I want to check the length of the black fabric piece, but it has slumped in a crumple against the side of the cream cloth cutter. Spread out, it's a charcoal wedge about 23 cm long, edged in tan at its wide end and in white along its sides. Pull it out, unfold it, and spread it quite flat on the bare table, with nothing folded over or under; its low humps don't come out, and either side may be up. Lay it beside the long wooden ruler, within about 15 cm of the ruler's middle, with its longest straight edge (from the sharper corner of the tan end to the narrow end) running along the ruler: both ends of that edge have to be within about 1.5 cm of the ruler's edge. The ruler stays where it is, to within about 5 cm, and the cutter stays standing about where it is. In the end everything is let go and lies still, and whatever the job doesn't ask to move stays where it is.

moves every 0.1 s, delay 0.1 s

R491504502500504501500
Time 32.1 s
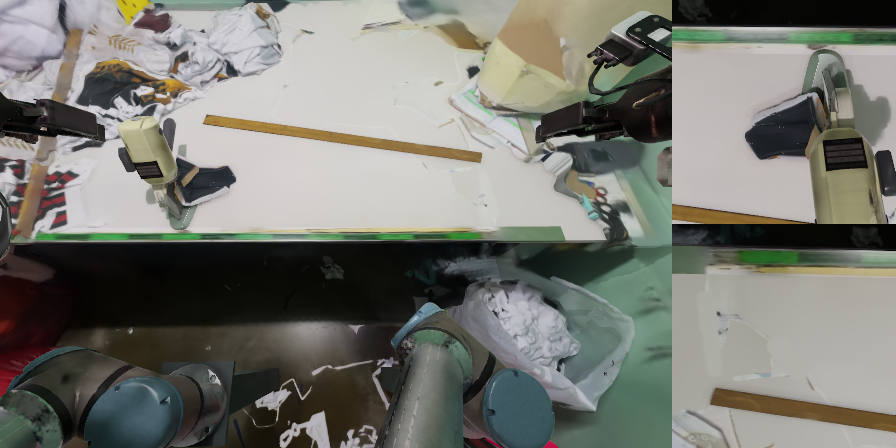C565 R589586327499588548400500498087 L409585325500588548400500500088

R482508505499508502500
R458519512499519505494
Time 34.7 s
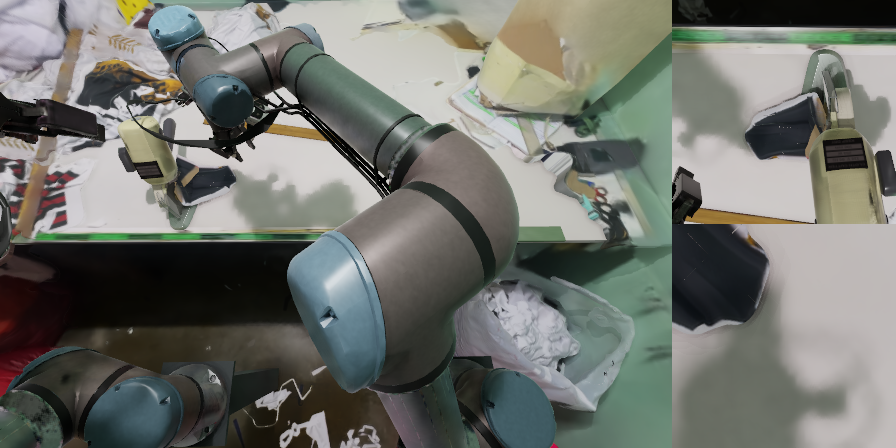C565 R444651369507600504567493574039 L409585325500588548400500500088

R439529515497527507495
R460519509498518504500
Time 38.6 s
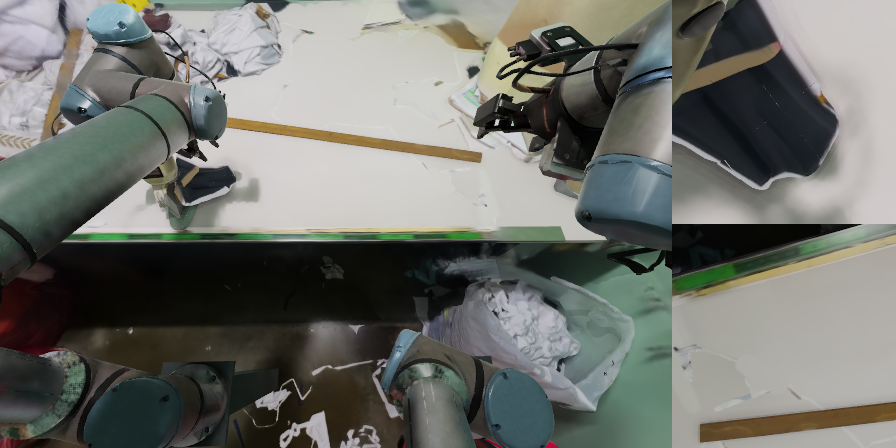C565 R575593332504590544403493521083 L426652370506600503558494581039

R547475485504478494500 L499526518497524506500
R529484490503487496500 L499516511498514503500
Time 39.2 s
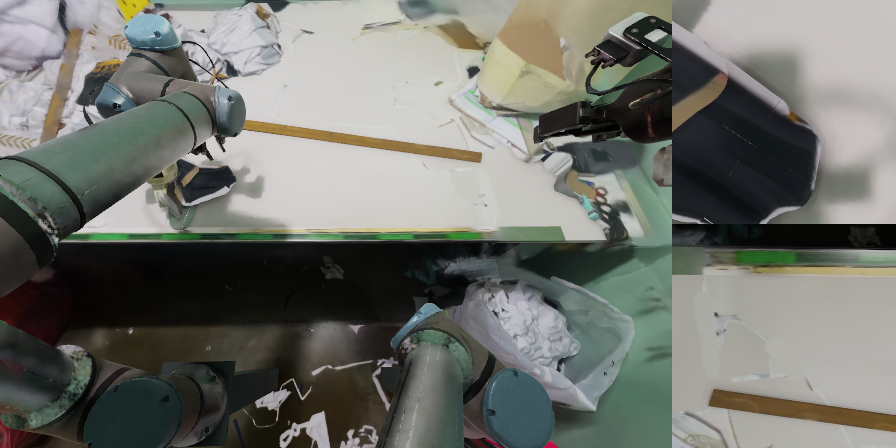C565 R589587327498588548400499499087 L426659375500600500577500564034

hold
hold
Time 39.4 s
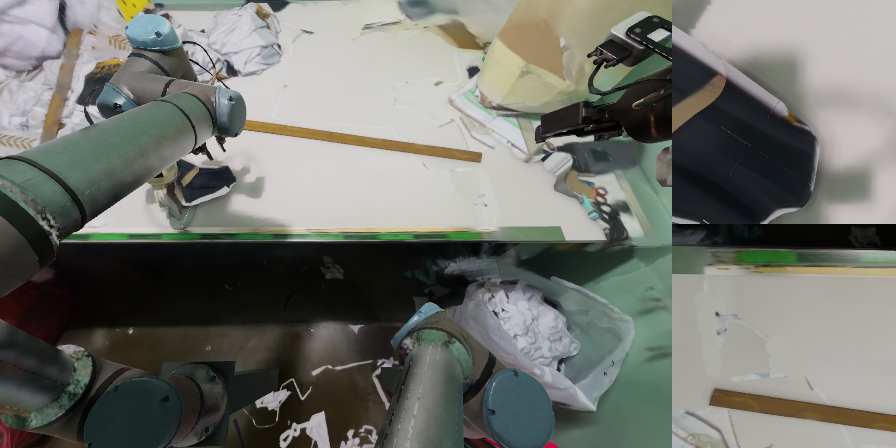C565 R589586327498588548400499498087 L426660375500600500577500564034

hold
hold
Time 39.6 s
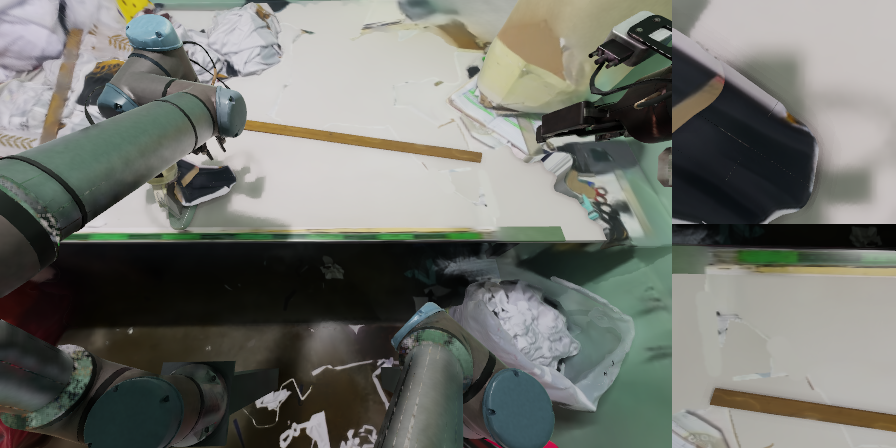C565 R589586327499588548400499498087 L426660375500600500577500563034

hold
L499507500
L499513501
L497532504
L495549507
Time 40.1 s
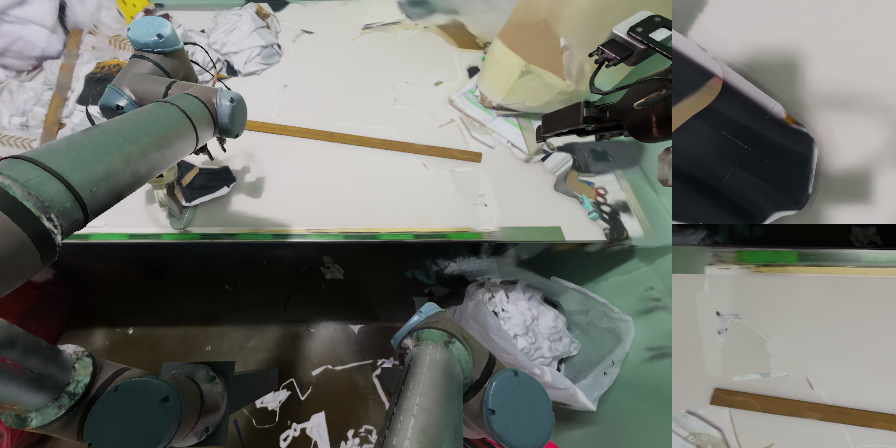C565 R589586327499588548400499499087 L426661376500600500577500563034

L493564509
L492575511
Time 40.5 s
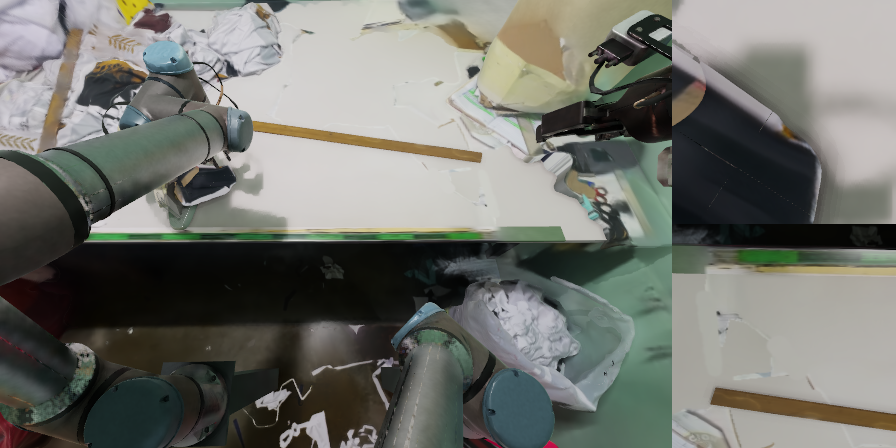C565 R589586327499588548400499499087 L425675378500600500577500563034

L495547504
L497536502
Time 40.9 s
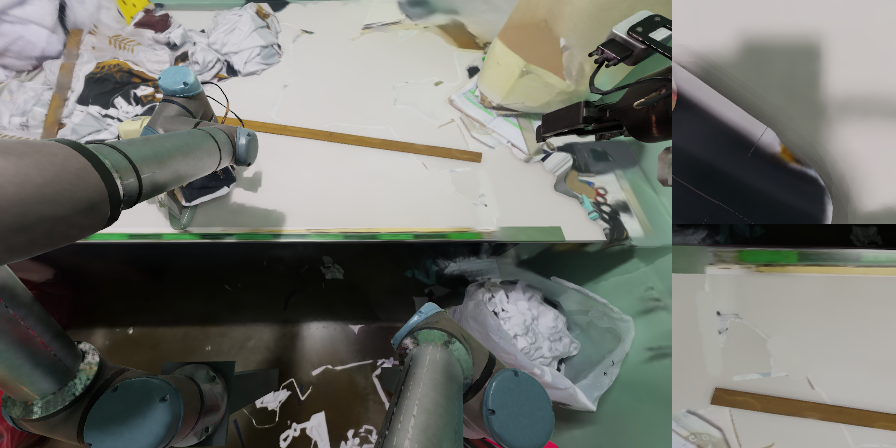C565 R589586327499588548400499499087 L424687379500600500577500563034

L499510499
L499506499
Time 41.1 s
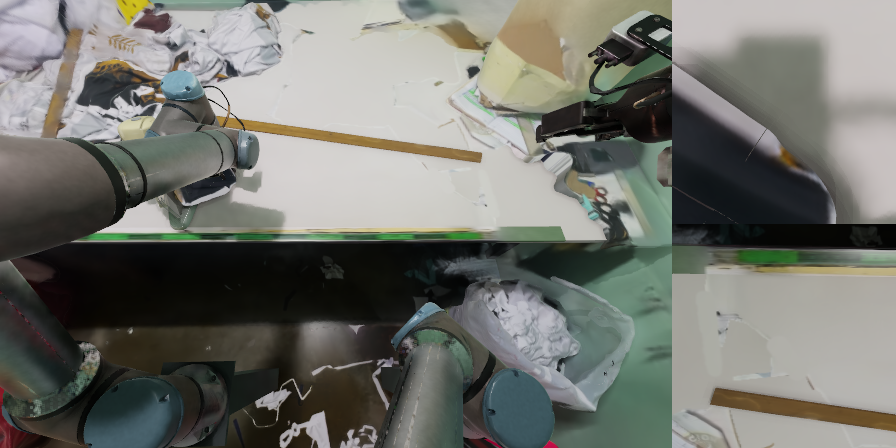C565 R589586327499588548400499499087 L424689379500600500577500563034

L499504499499500500476
L499502499499500500476
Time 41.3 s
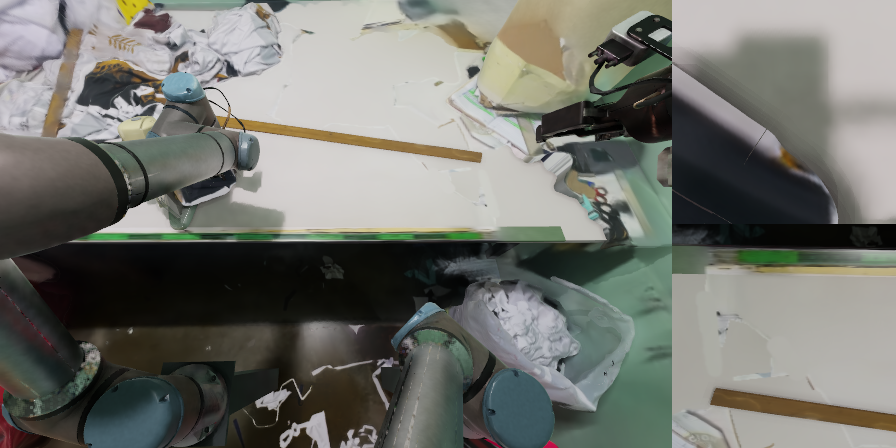C565 R589586327499588548400499499087 L424690379500600500577500563034

L499502499500500500467
L499501500500500500467
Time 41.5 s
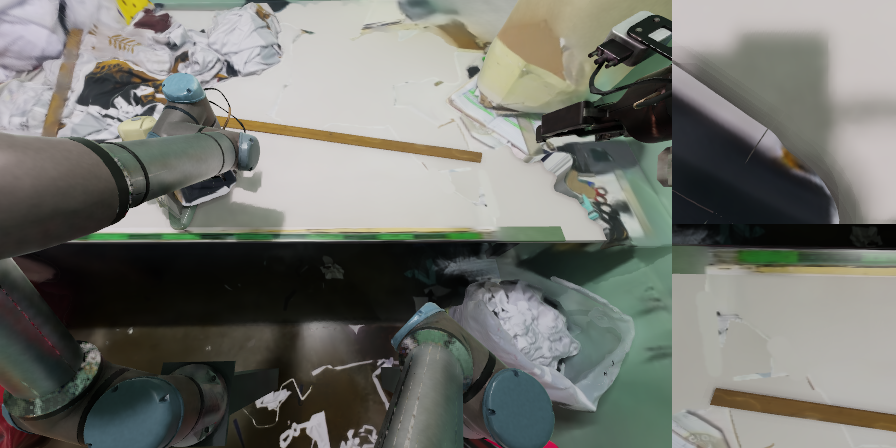C565 R589586327499588548400499499087 L424691379500600500577500563029

L500500500500500500476
L499500500500500500490
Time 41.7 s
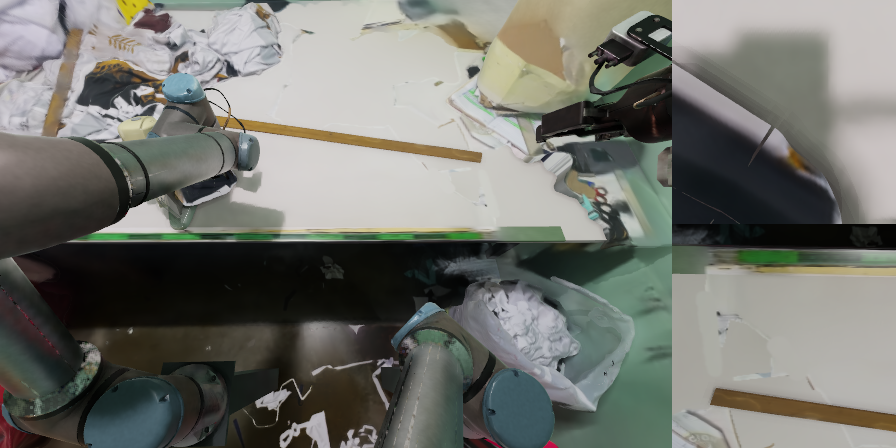C565 R589586327499588548400499499087 L424691379500600500577500563010

L500500500500500500490
L500500500500500500490
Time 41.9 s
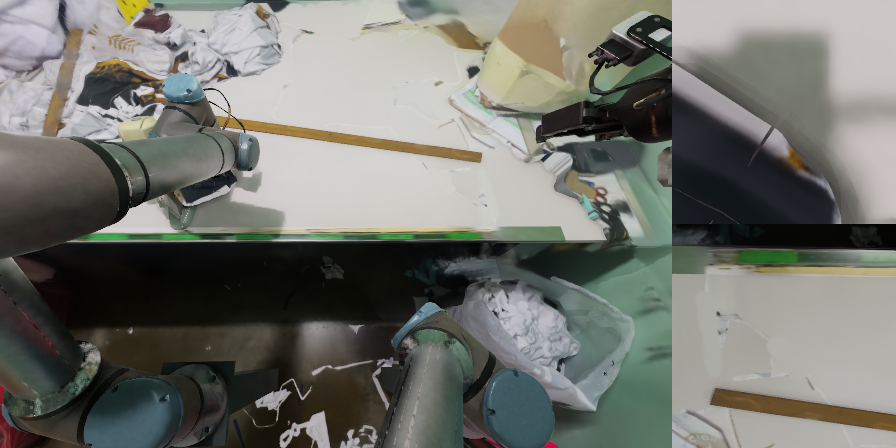C565 R589586327499588548400499499087 L423691379500600500577500563010

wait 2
L504498500
L509497501
L521493502
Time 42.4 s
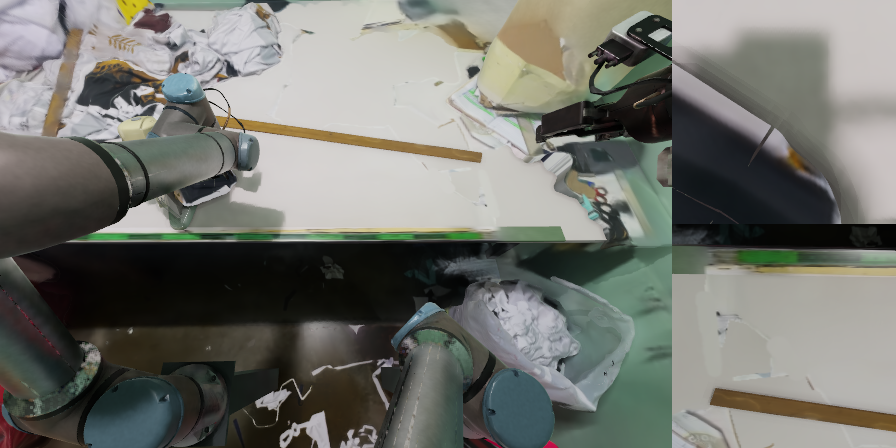C565 R589586327499588548400499499087 L423691379500600500577500563010

L532490503
L547488503500499500490
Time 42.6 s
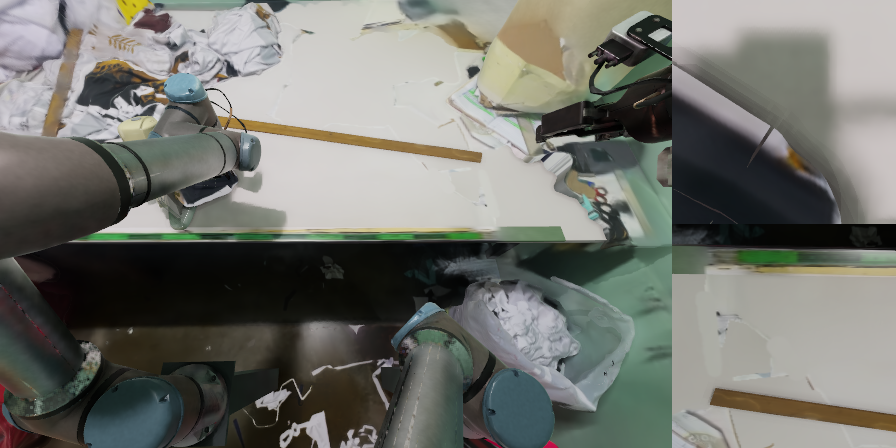C565 R589586327499588548400499499087 L425691379499600500577501563010

L559487501
L573489498500497500490
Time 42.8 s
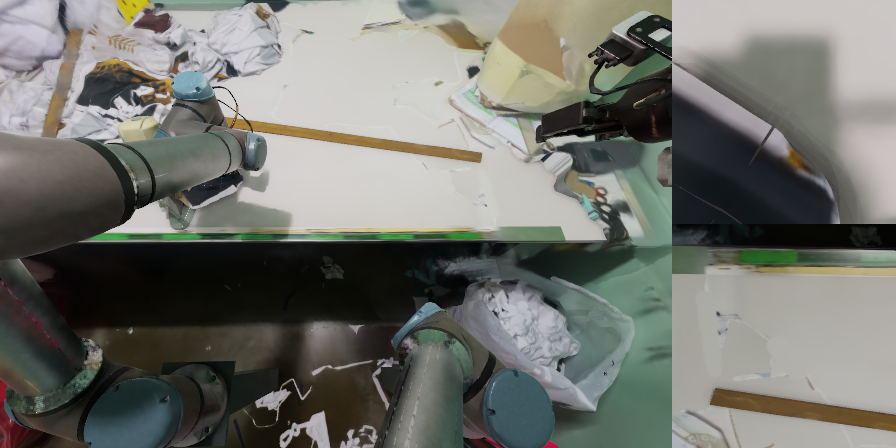C565 R589586327499588548400499499087 L430689379499600499577501564010

L584492495501496500490
L591494492501495500490
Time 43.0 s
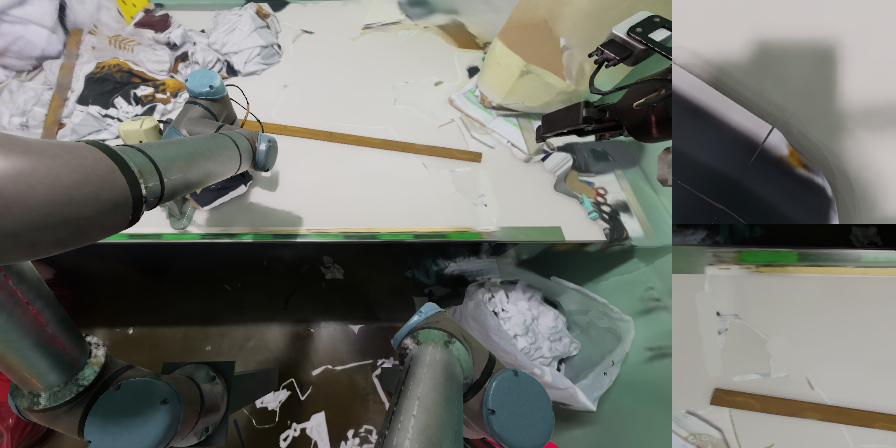C565 R589586327499588548400499499087 L438688379499600499577501564010

L595495491501495500490
L597496491500495500490
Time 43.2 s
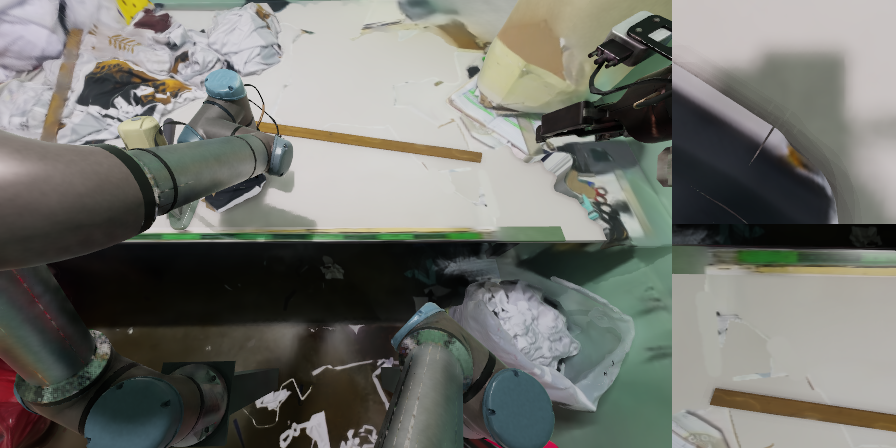C565 R589586327499588548400499499087 L449688378499600500575501566010

L598496492500495500490
L596498495500493500490
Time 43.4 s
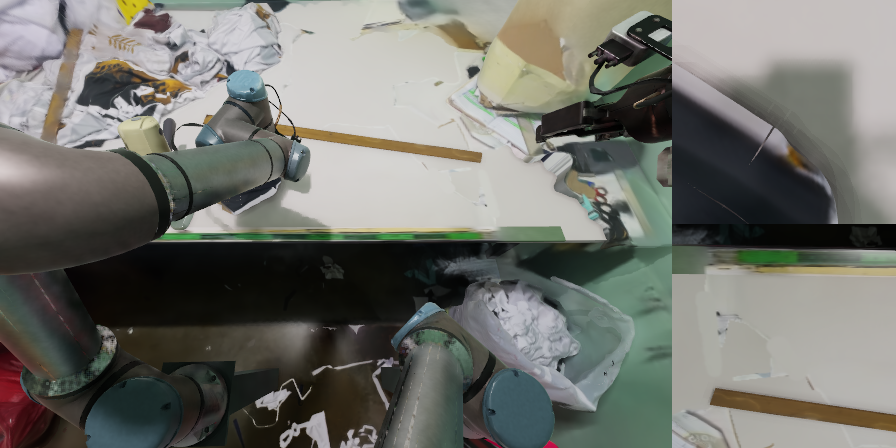C565 R589586327499588548400499499087 L460687377499600500574501567010

L595499497500491500490
L592499501500488500490
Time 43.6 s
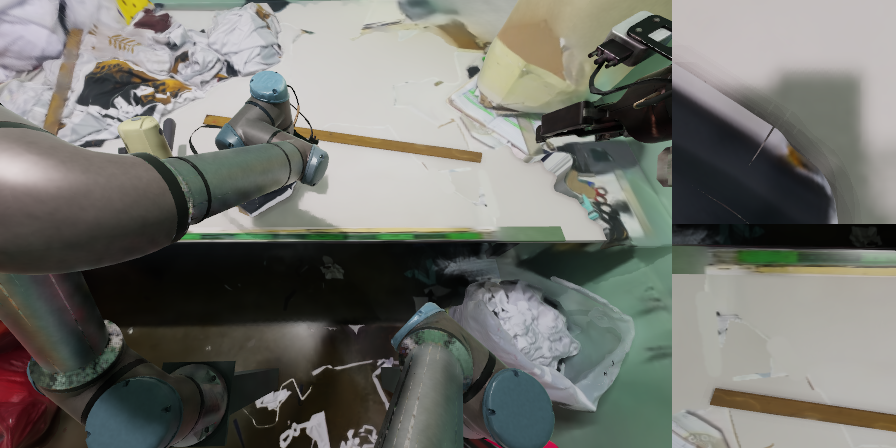C565 R589586327499588548400499499087 L472687376499600500572501569010

L590499504500486500490
L588499507500485500490
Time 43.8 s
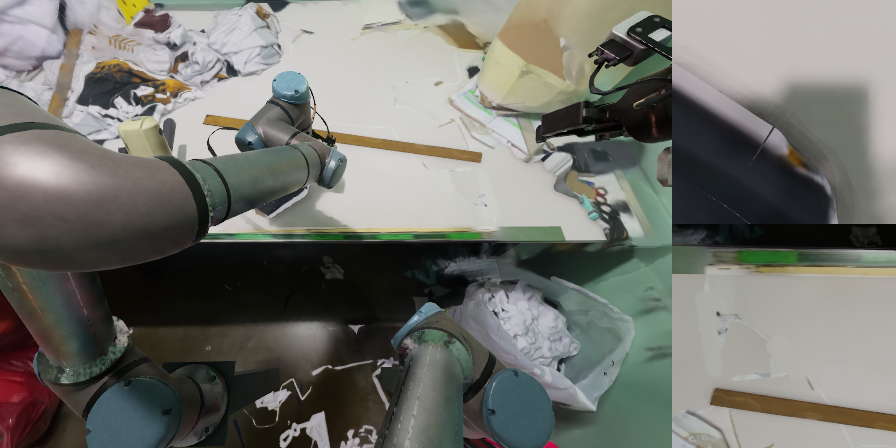C565 R589586327499588548400499499087 L483687376499600500569501573010

L587499509500484500490
L582499510500484500490
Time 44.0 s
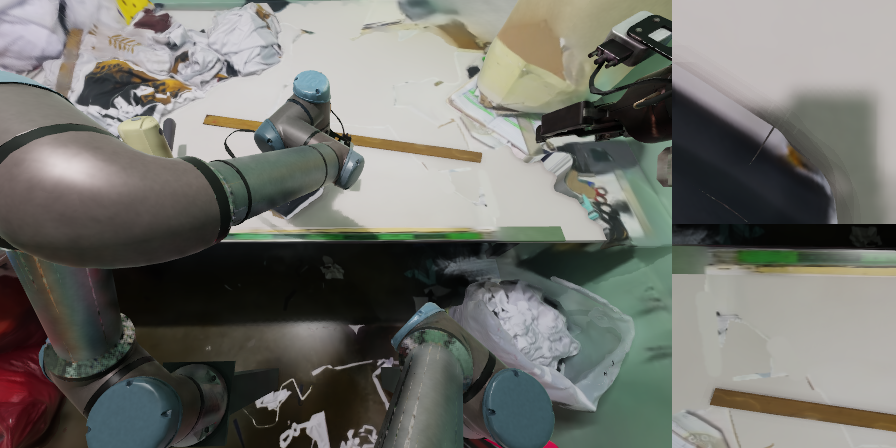C565 R589586327499588548400499499087 L494687377499600500564501577010

L576500510500485500490
L561500508500488500490
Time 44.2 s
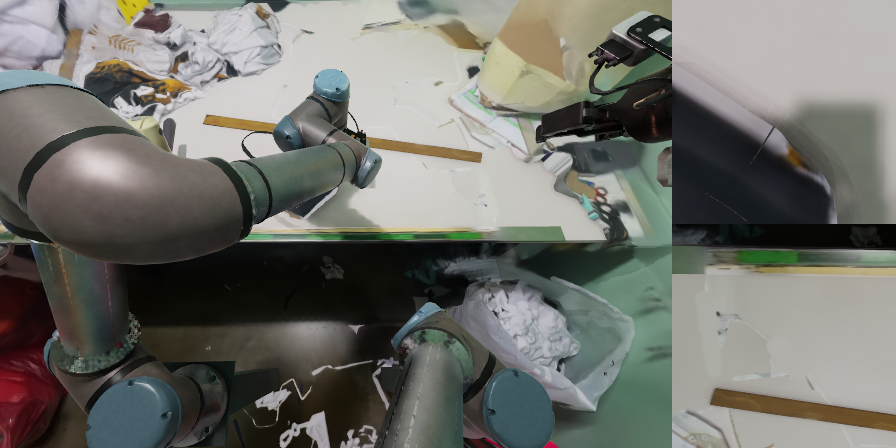C565 R589586327499588548400499499087 L504687378499600500559501581010

L547500507500491500490
L531500504500494500490
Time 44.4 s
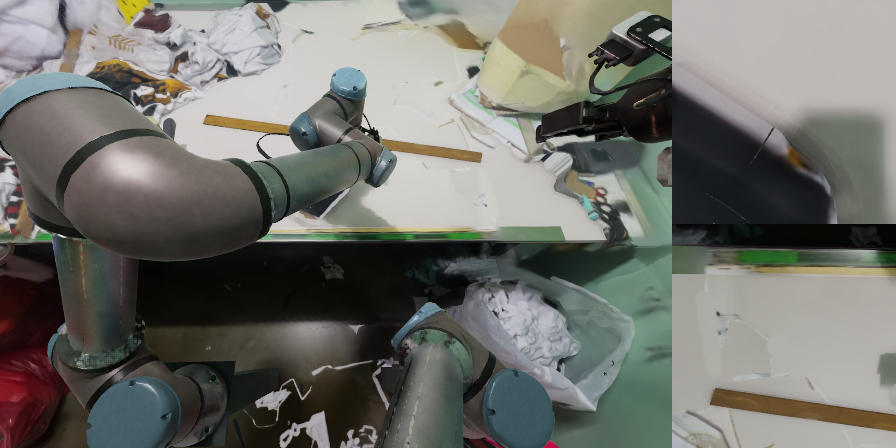C565 R589586327499588548400499499087 L512687379499600500554501584010

L519499502500496499490
L511499501
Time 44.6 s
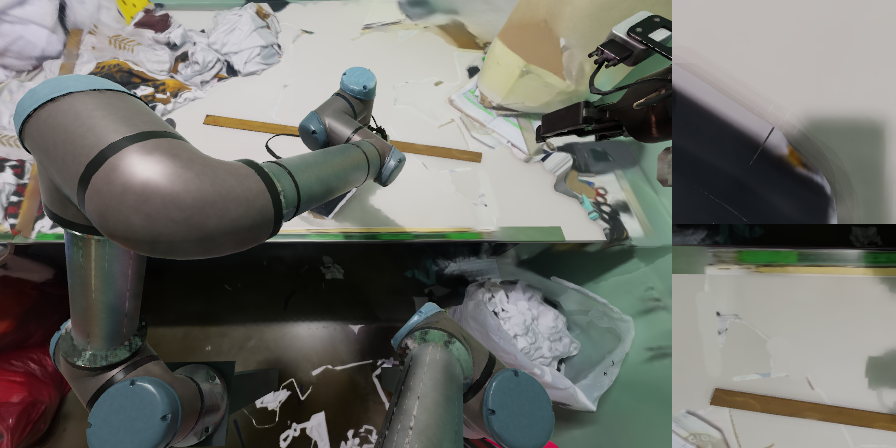C565 R589586327499588548400499499087 L516687380499600500552501586010

L506499500
L504500500
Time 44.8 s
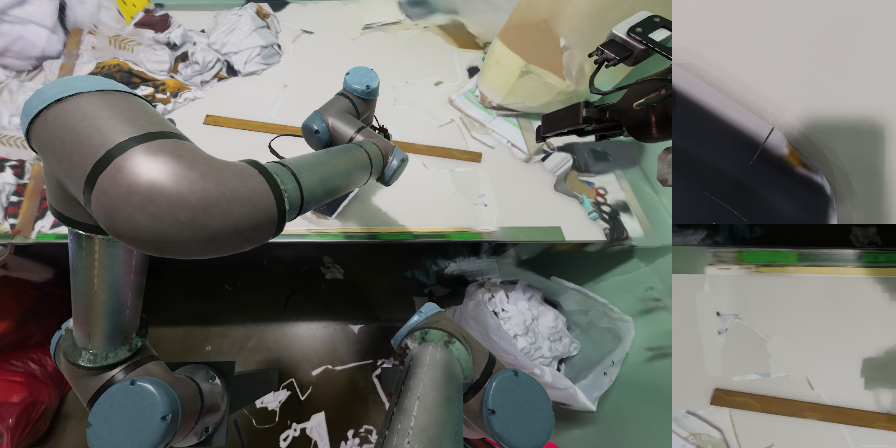C565 R589586327499588548400499499087 L517687380500600499551501586010

L503500500
L502500500
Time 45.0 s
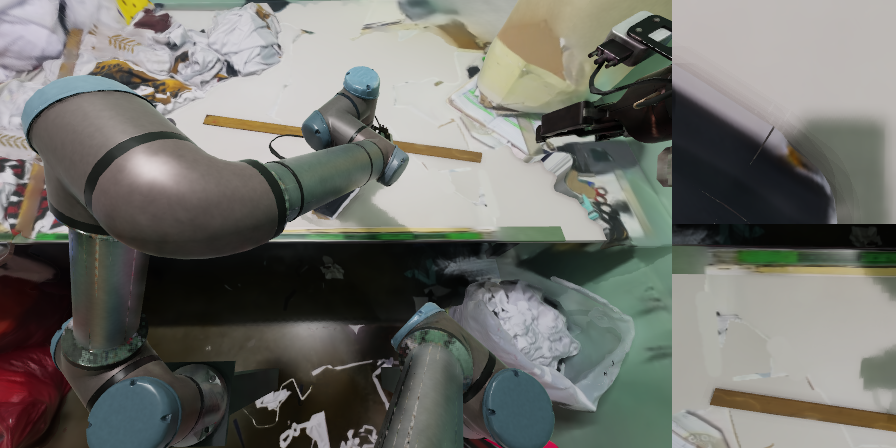C565 R589586327499588548400499499087 L517687380500600499550501586010

hold
hold
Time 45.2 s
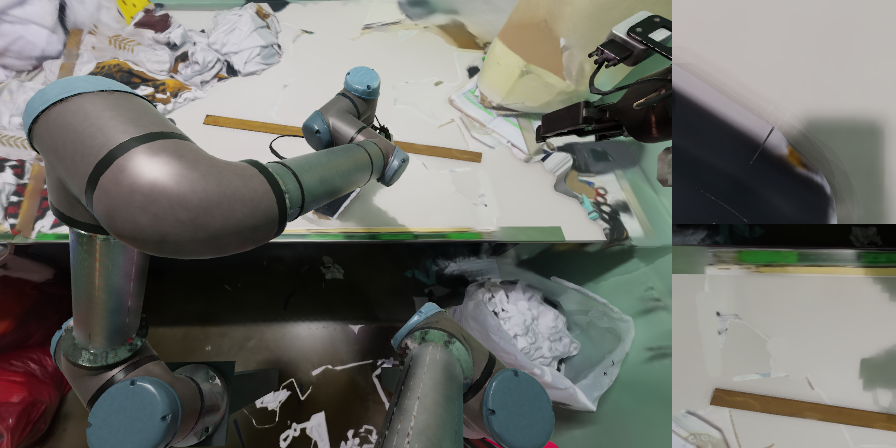C565 R589586327499588548400499499087 L518687380500600499550500586010

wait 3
L499496500503502496490
L499493500505503491490
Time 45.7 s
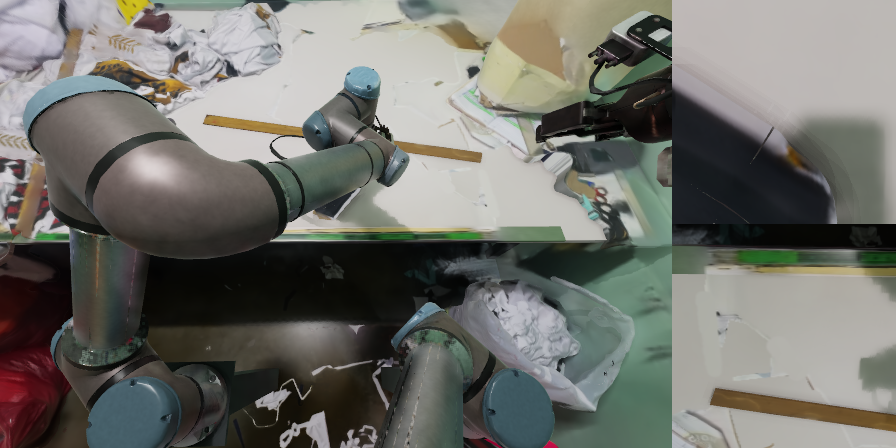C565 R589586327499588548400499499087 L518687380500600500550500586010

L499483500511506478491
L498473500517508467491
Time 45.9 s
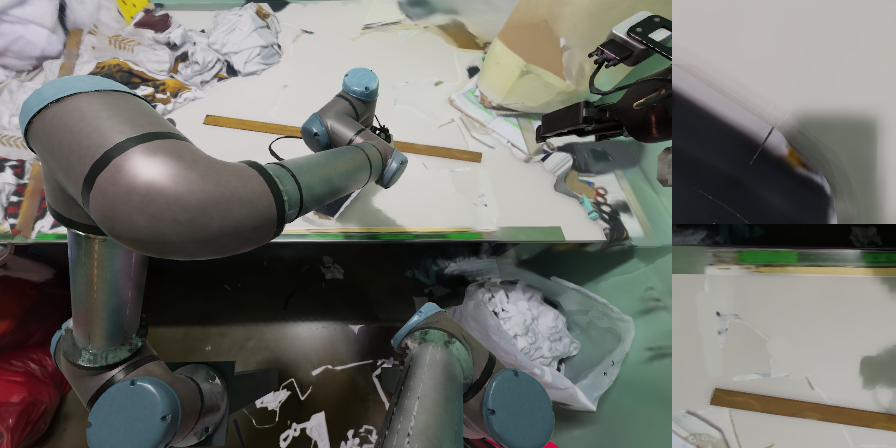C565 R589586327499588548400499499087 L518687380503600501551497586010

L494463498522507456490
L489453495526505449491
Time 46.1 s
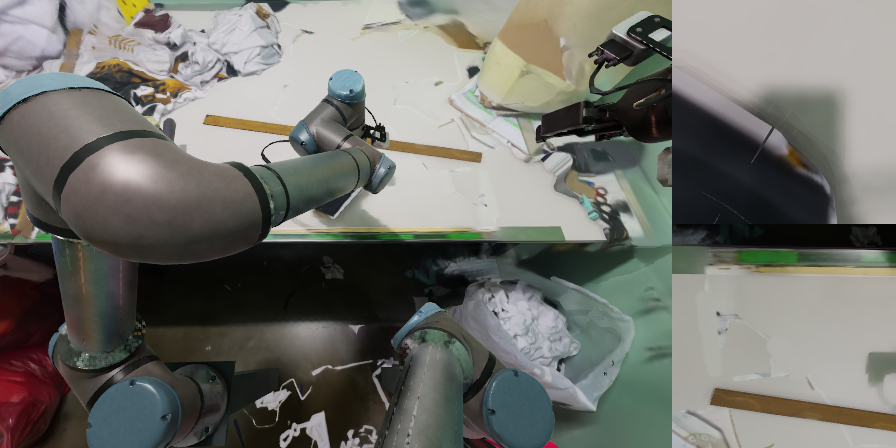C565 R589586327499588548400499499087 L518684380516598507553486584010

L480445490528504446491
L473440486529503445491
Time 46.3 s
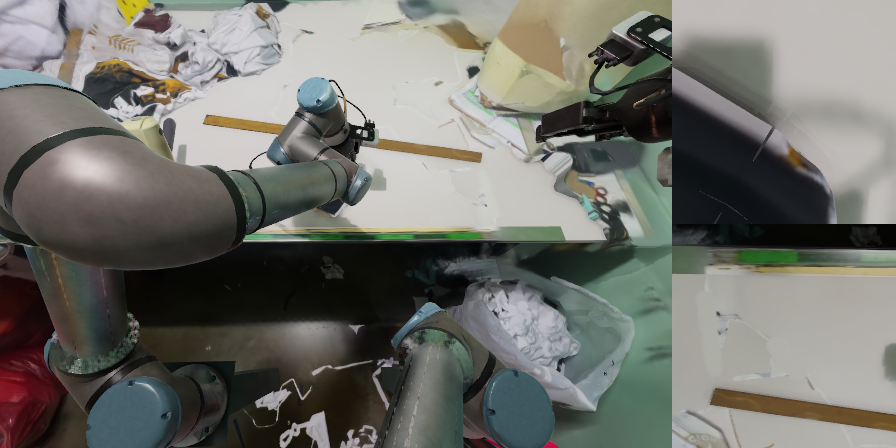C565 R589586327499588548400499499087 L518680380536592516549467580010

L463436478531503447491
L455434472533503449491
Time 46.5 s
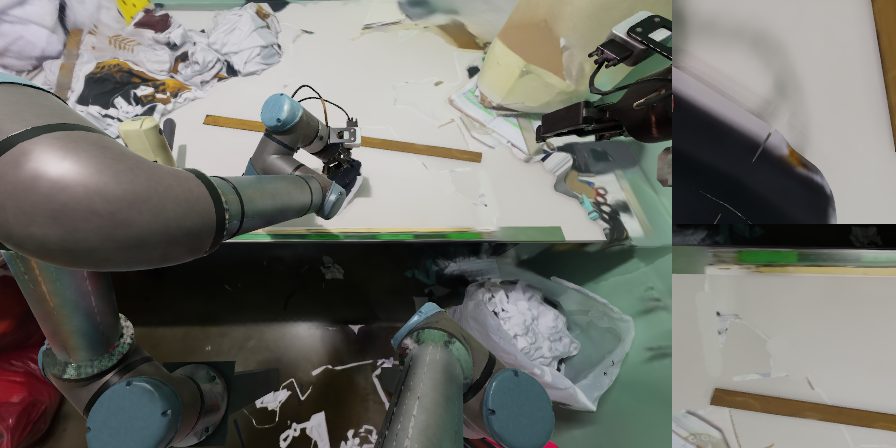C565 R589586327499588548400499499087 L516673379556579525540448575010

L447438465531503456491
L440441459530503462491
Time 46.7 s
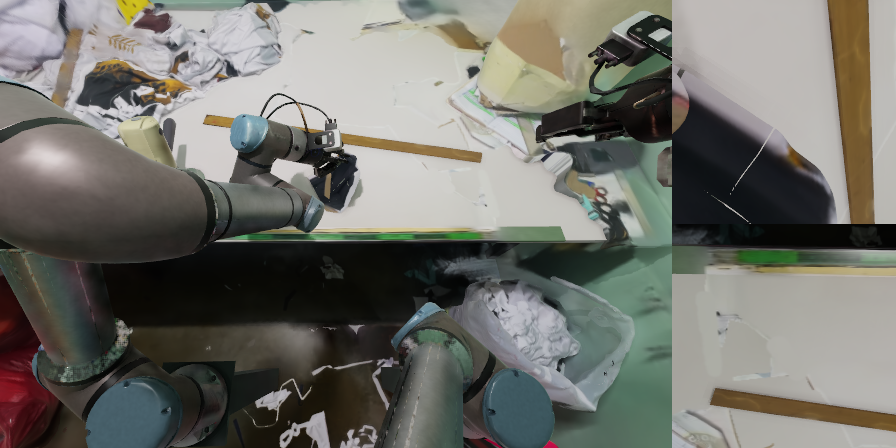C565 R589586327499588548400499499087 L511666377571562533528432567010

L434448455526504471491
L432455453523503479491
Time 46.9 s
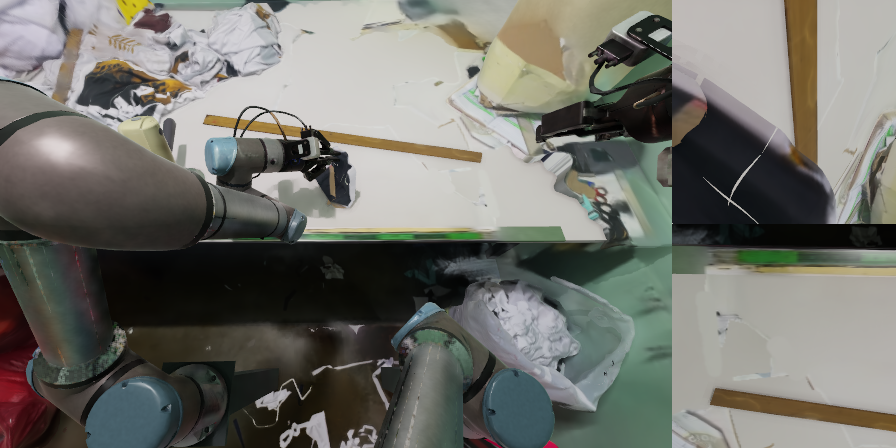C565 R589586327499588548400499499087 L506660374579548538519422560010

L431471456517503485491
L431484459513502489491
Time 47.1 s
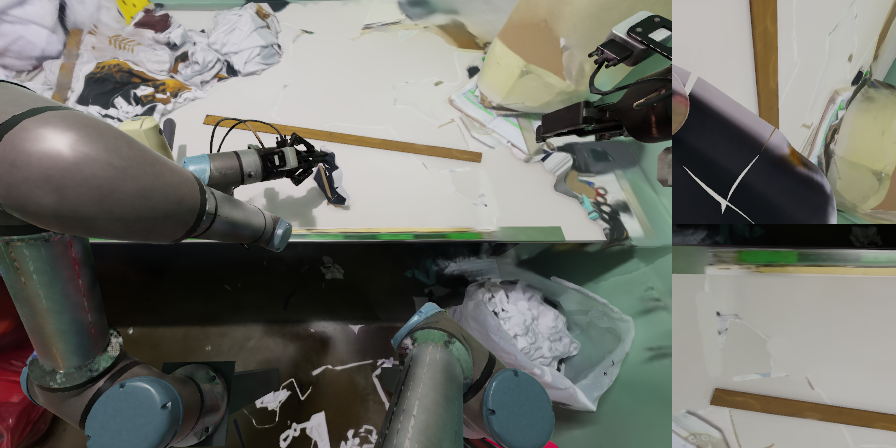C565 R589586327499588548400499499087 L496653368585532541508413549010

L434500466507501492491
L437513472503501493491
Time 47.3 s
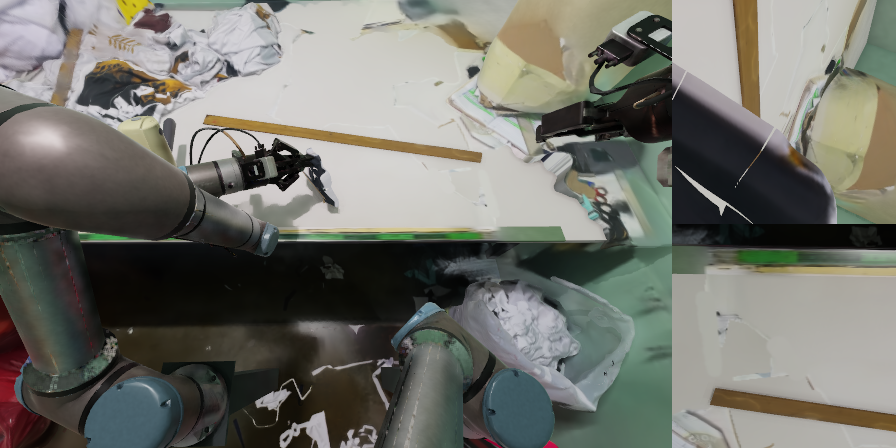C565 R589586327499588548400499499087 L488650363587525542504410544010

L443521478499501494491
L449526483497500494491
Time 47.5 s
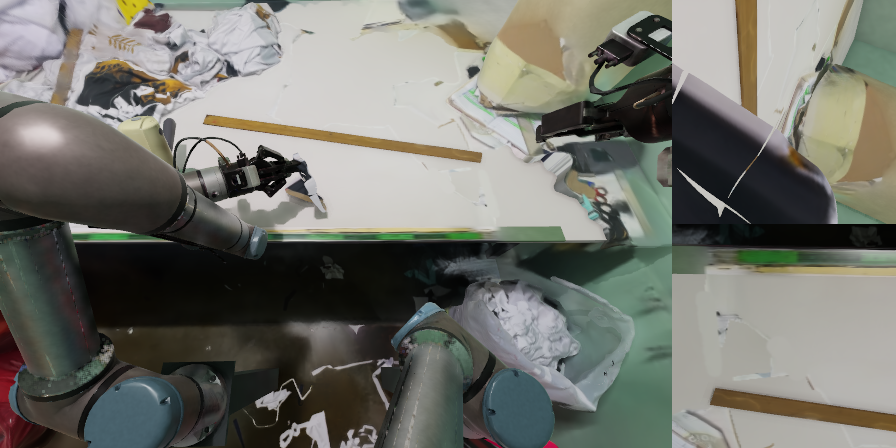C565 R589586327499588548400499499087 L480651359588521542501410543010

L460524488496500495491
L470520491496500496491
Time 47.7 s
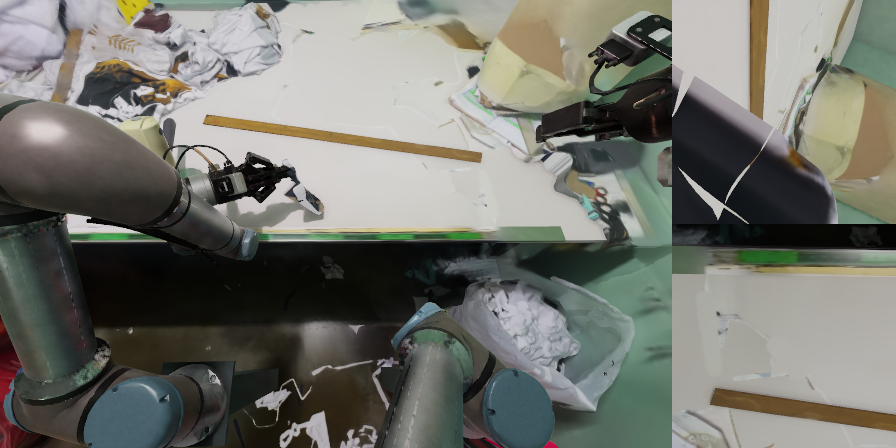C565 R589586327499588548400499499087 L474654357589520542499410543010

L480513495498500498491
L488508497
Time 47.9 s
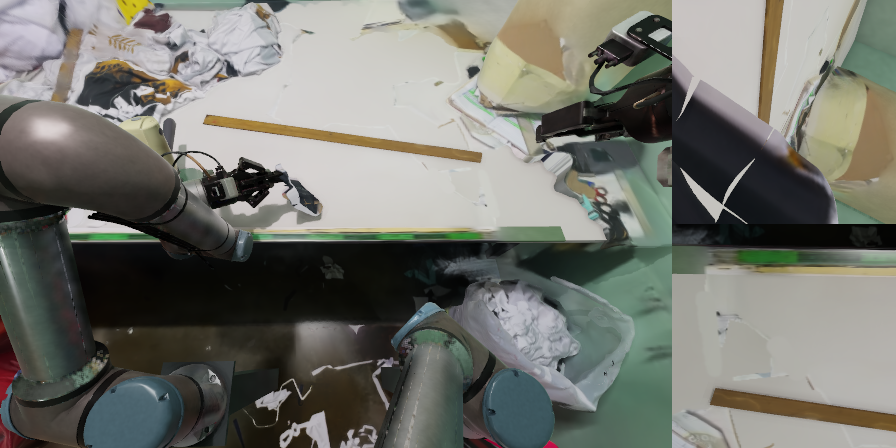C565 R589586327499588548400499499087 L470657356589519541498411545010

L493504499
L496502500
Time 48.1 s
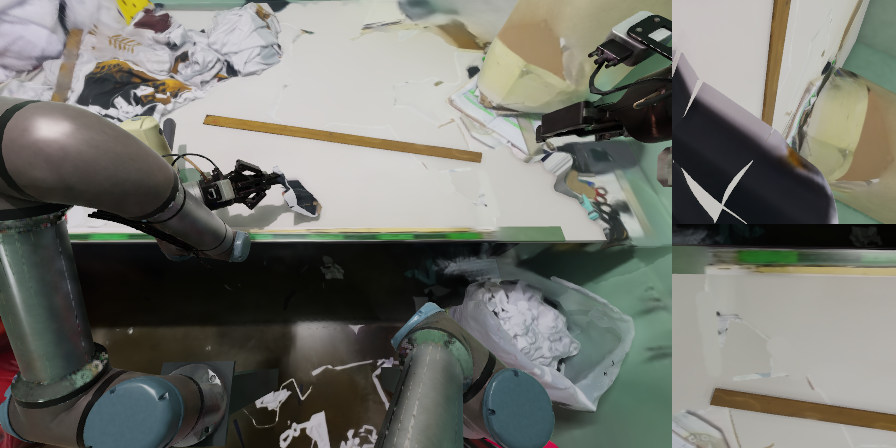C565 R589586327499588548400499499087 L468658356589518541497411546010

L498501500
hold
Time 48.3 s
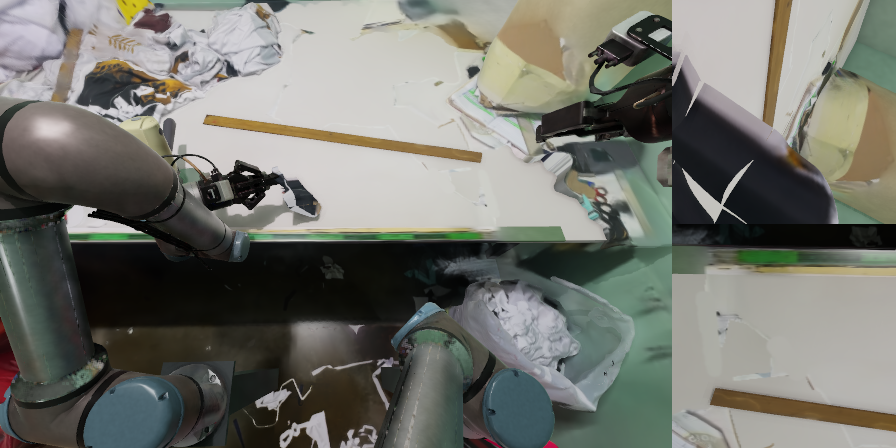C565 R589586327499588548400499499087 L468658356589518541497411546010

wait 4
L503495499501500501491
L505491498503500502491
L512480496507500504491
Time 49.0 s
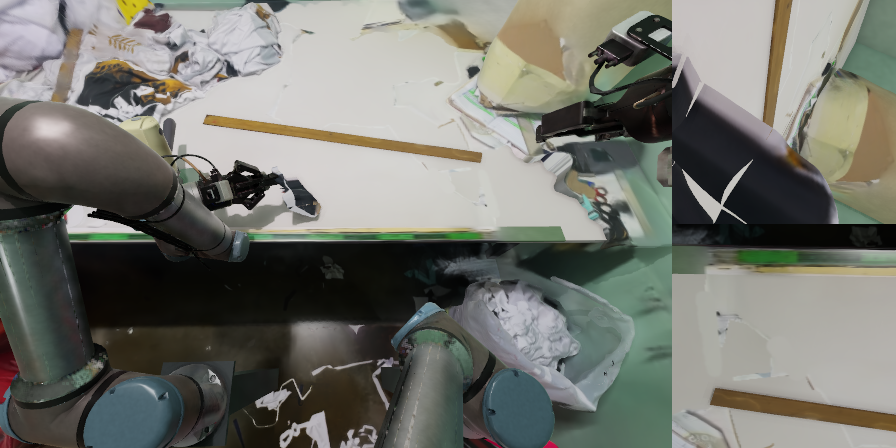C565 R589586327499588548400499499087 L468658356589518541497411545010

L519471495511500507491
L532468499511499508491
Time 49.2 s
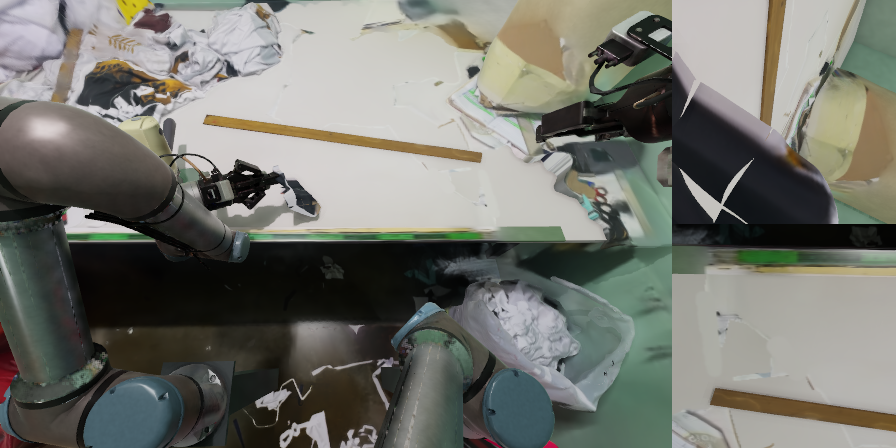C565 R589586327499588548400499499087 L469656355589519542499410543010

L543468503510499509491
L553476511506499509491
